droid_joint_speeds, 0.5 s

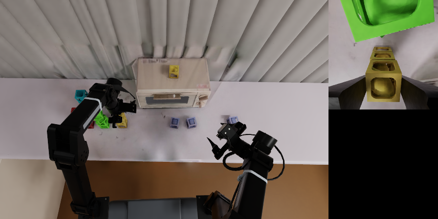R joints -36 68 40 -35 -56 -70, 280 -268 224, 67 52 -53, -68 72 -16, 83. L joints -14 120 94 -60 -1 78, 402 171 118, 1 -1 -100, 100 3 1, 44. Camera 56 -47 960, 41 -1 -91, -1 -100 0

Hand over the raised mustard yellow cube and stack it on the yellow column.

[0.00, 0.00, 0.00, 0.00, 0.00, 0.00, 0.00, 0.00, 0.00, -0.01, 0.01, 0.00, 0.00, 0.66]
